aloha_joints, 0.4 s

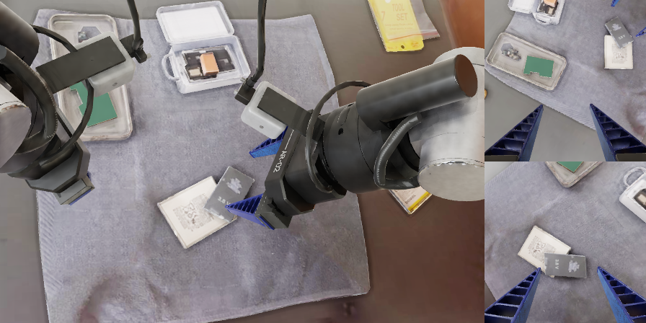R joints -58 -53 74 -101 -63 47 -80, 363 -79 46, 19 41 -89, 83 -56 -8, 80. L joints -45 59 -54 -101 70 51 105, 397 123 85, 22 -45 -87, -89 -45 0, 70. Camera 141 201 711, 32 -37 -87, -17 -93 33
[-0.789, 1.025, -0.944, -1.766, 1.218, 0.887, 1.835, 0.68, -1.006, -0.918, 1.288, -1.771, -1.095, 0.815, -1.391, 0.77]

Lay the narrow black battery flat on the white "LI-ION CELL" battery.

[-0.789, 1.025, -0.944, -1.766, 1.218, 0.887, 1.835, 0.68, -1.003, -0.930, 1.296, -1.779, -1.122, 0.801, -1.440, 0.77]
